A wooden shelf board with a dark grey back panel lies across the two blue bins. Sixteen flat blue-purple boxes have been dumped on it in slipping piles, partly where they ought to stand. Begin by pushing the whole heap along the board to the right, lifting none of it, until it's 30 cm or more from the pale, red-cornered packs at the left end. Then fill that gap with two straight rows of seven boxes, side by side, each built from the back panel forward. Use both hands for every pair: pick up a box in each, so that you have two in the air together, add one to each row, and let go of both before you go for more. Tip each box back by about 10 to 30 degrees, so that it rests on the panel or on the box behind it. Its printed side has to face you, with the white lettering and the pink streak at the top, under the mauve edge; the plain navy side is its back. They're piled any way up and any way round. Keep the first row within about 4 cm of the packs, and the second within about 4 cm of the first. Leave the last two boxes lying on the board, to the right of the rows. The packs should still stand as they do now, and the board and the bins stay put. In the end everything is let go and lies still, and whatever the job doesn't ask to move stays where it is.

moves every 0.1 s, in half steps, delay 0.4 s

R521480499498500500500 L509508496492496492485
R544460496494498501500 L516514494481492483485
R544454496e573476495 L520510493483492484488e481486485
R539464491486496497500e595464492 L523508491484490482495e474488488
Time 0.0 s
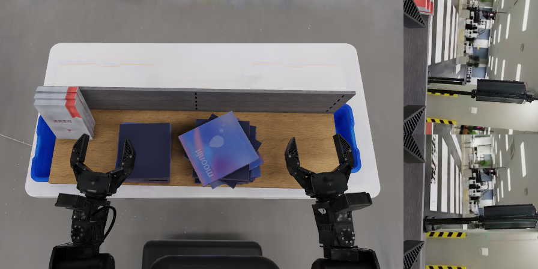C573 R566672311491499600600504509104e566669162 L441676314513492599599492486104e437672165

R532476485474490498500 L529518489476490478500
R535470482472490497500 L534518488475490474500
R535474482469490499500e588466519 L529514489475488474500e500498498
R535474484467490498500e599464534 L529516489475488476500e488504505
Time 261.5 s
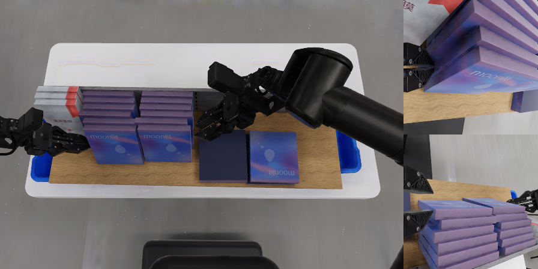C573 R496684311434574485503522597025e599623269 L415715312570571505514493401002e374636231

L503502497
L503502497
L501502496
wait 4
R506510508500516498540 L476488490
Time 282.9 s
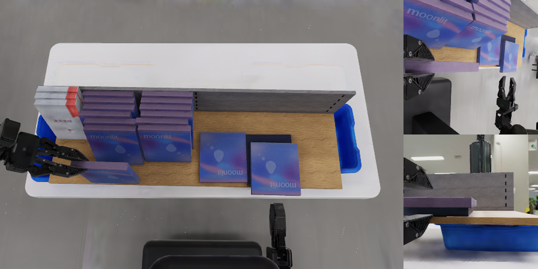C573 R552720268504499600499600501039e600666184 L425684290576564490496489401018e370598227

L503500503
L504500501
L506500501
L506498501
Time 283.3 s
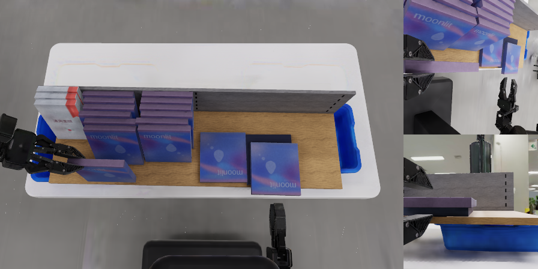C573 R552720268504499600499600501039e600666184 L423684291576565490497489401018e370599227

L504498501
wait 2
R500500516
R500500533
R500496527
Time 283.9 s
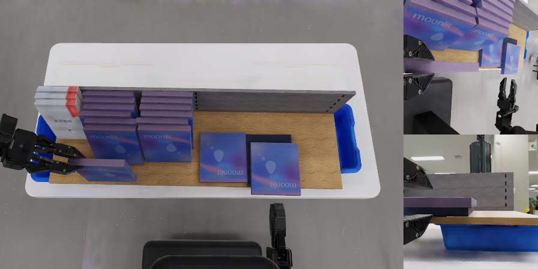C573 R552720268504499600499600501039e600666184 L424684291576564490497489401018e370599227

R500494525
R502498527
R501496529
R500498516
R501498513
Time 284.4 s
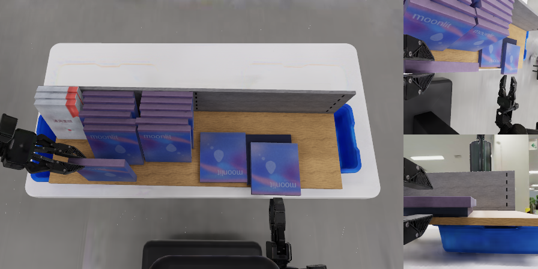C573 R552720274504500600499600500039e600667187 L424684291576564490497489401018e370599227

R501500515
R500498516
R500498516
R500498516
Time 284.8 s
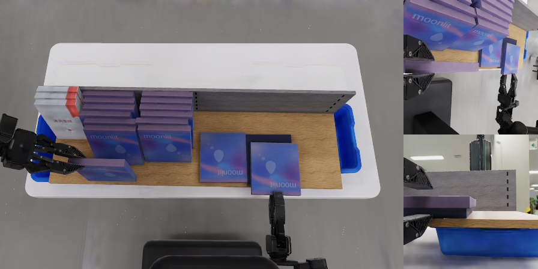C573 R552720277504500600499600500039e600668188 L424684291576564490497489401018e370599227

R501498515
R500500508
hold
hold
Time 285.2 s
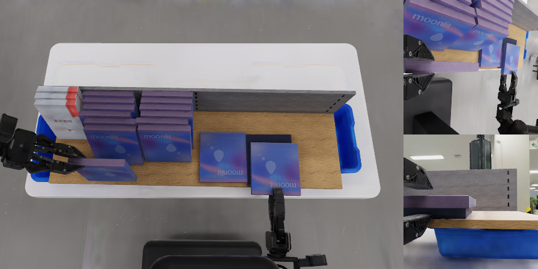C573 R552720280504500600499600500039e600668190 L424684291576564490497489401018e370599227

hold
hold
R500500502500500500461
R500500500500500500461
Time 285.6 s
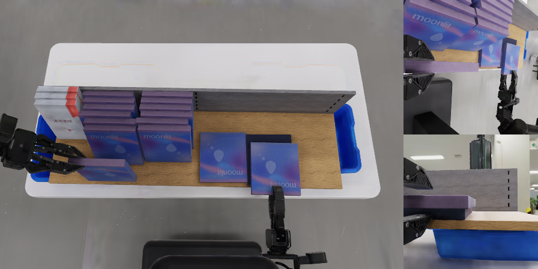C573 R552720281504500600499600500039e600668190 L424684291576564490497489401018e370599227

R500500500500500500471
R500500500500500500483
R500500500500500500483
R500500500500500500483
hold
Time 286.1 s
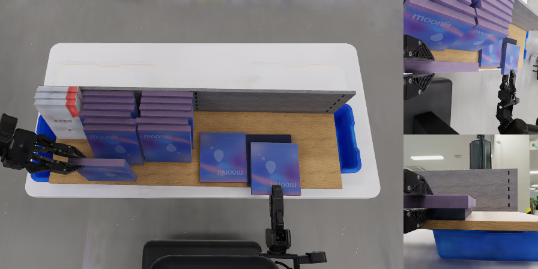C573 R552720281504499600499600501018e602667191 L424684291576564490497489401018e370599227

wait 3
R515490495500484500490
R527484492500472500490
R527486492501478496490
R522492493500482498490
R520494494500478500490
R524496495500480498490
R519496498502486499490
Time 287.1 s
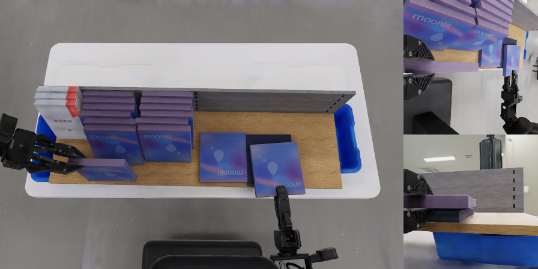C573 R556718280491500600500600500018e610660193 L424684291576564490497489401018e370599227

R515500499502488499490
R512506501502490499490
R512508501502490499490
R510506500500490500490
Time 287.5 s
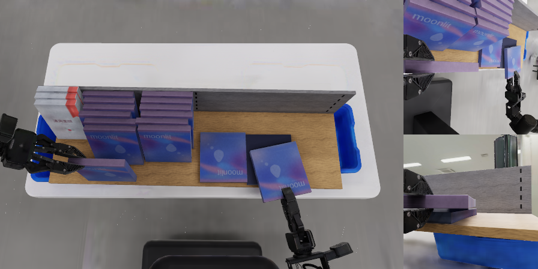C573 R559718278478500598499600500018e616653196 L424684291576564490497489401018e370599227

R510504500500492498490
R504500499
hold
hold
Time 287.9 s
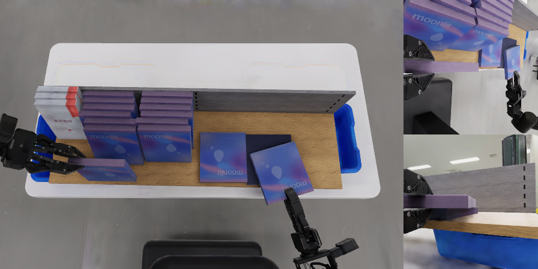C573 R561720278471500596499600500018e618650197 L424684291576564490497489401018e370599227

hold
R500500498500498500521
R500500500500500500521
R500500500500500500518
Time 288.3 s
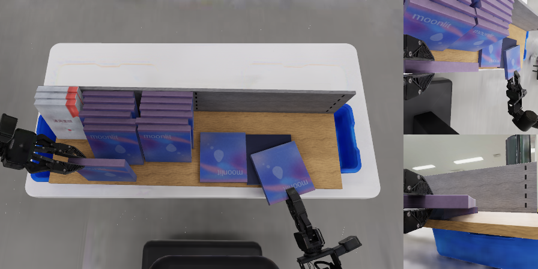C573 R562720278470499595500600500018e619649198 L424684291576564490497489401018e370599227

R500500500500500500508
hold
hold
hold
hold
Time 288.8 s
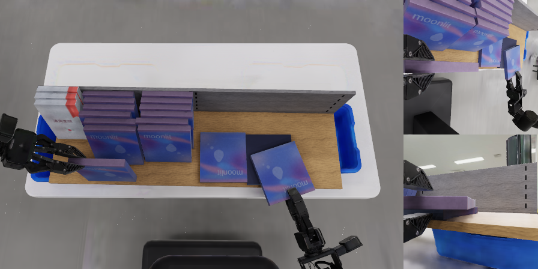C573 R562720278470499595500600501036e619649198 L424684291576564490497489401018e370599227

R509500471
R517502445
R510508441496510499500
R499508452496518499500
R473502467500530502500
R466502478500538502500
